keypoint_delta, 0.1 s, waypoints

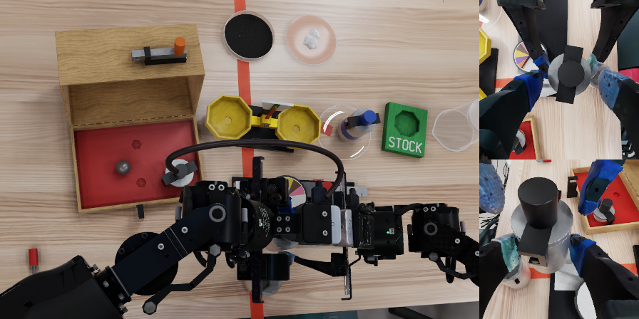R 210 740 56, -90 43 -1, -1 1 100, 40. L 203 701 55, 61 80 -1, -1 -1 -100, 50. Camera 873, 20 96 21, 98 -20 0

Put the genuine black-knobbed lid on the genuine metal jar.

R501501500500502542501501462 L498485499501500499499499508
